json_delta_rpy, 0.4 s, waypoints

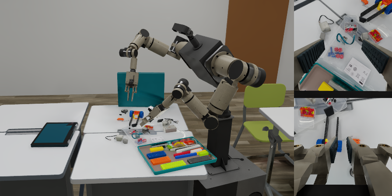R 480 -148 157, 20 27 -94, 90 -43 7, 17. L 487 186 125, 35 -59 -73, -86 -51 0, 67. Camera 993 1618 833, -32 -88 -34, -94 34 0

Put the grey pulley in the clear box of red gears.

{"right": {"position": {"x": 1.2, "y": -20.7, "z": -19.5}, "rotation": {"roll": -2.9, "pitch": 1.3, "yaw": 3.4}, "grip": 0.24}, "left": {"position": {"x": 0.0, "y": -0.2, "z": 0.2}, "rotation": {"roll": 0.1, "pitch": 0.0, "yaw": 0.0}}}
